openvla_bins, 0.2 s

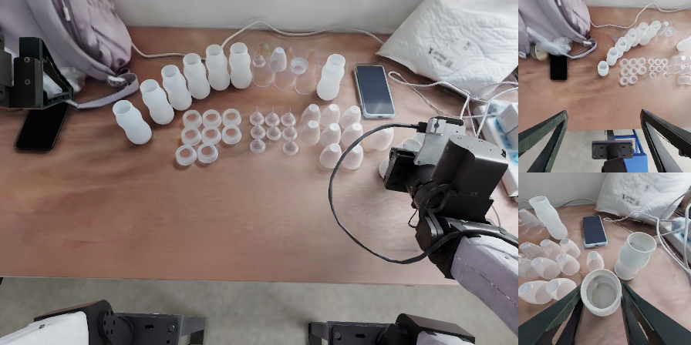R 280 -34 549, 15 -49 86, 98 16 -8, 47. L -277 -97 337, 3 -3 100, 100 1 -3, 98. Camera 564, -1 -43 -90

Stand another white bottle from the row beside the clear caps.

128 127 126 130 129 128 155 128 128 128 128 128 128 255
